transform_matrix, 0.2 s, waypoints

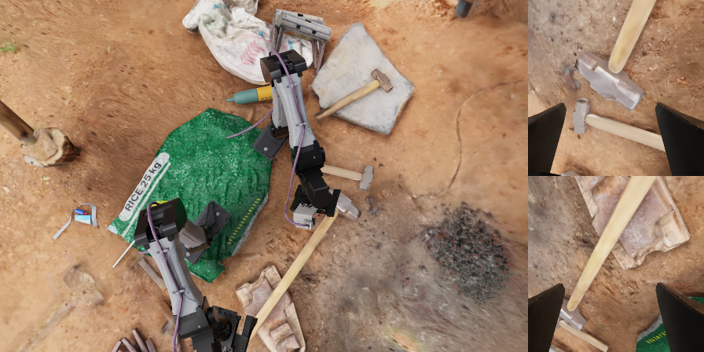R 270 -352 262, 54 -6 -84, -77 -43 -46, 87. L 277 85 234, 57 -28 -77, -80 -38 -46, 87. Camera 160 -84 1160, -10 14 -98, 81 58 0
right matrix: 0.336 -0.772 0.540 0.270 -0.898 -0.435 -0.063 -0.352 0.284 -0.464 -0.839 0.262; gripper: 0.087
left matrix: 0.168 -0.804 0.571 0.277 -0.881 -0.382 -0.280 0.085 0.443 -0.455 -0.772 0.234; gripper: 0.087

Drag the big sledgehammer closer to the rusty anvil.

right matrix: 0.211 -0.804 0.556 0.269 -0.954 -0.293 -0.061 -0.356 0.212 -0.518 -0.829 0.251
left matrix: 0.042 -0.830 0.556 0.275 -0.932 -0.233 -0.278 0.069 0.361 -0.507 -0.783 0.209
